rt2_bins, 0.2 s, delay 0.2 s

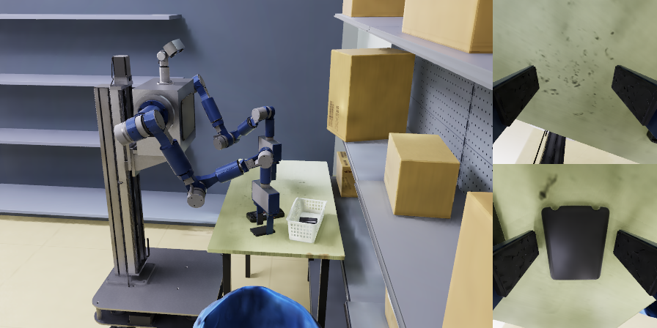R 428 -205 19, 0 0 -100, 50 -87 0, 78. L 422 189 87, 0 0 -100, 50 -87 0, 79. Camera 519 -1776 857, -10 93 -34, 99 10 0

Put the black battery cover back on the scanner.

0 128 128 128 128 128 128 23 128 128 128 128 128 128 18
